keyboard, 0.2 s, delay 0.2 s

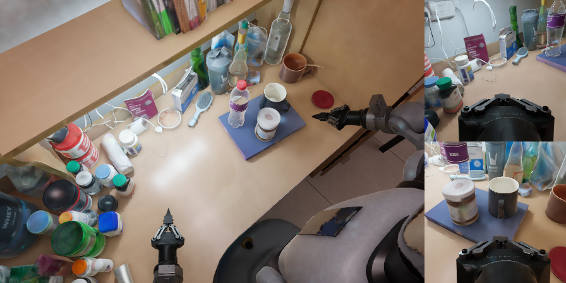R 376 881 497, -66 64 40, 52 0 85, 0. L -136 862 151, -10 41 91, 99 14 5, 0. Camera 995, 0 91 41, 100 0 0

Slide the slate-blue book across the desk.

R> d2 f3 w3 L> d8 f7 w18 e2
